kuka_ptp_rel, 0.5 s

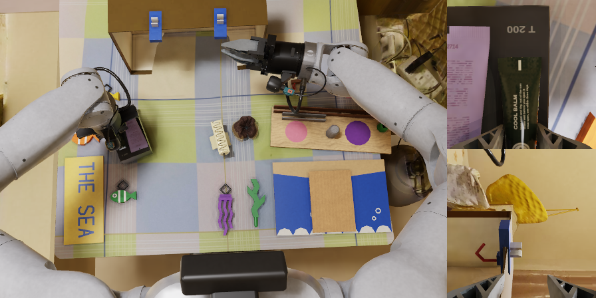R joints -24 -45 -9 -73 -35 -39 -38, 489 -14 262, 23 97 1, 1 -1 100, 24. L joints 18 -33 12 -93 28 -27 -59, 383 260 57, 0 -1 -100, -33 94 -1, 19. Camera 91 11 1116, 22 -1 -98, -5 -100 0

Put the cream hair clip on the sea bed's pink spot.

R: GRIP(24.1)
L: PTP_REL {A1 -1.96, A2 1.56, A3 -0.73, A4 -2.30, A5 -2.14, A6 -0.36, A7 -2.33}
L: GRIP(25.6)
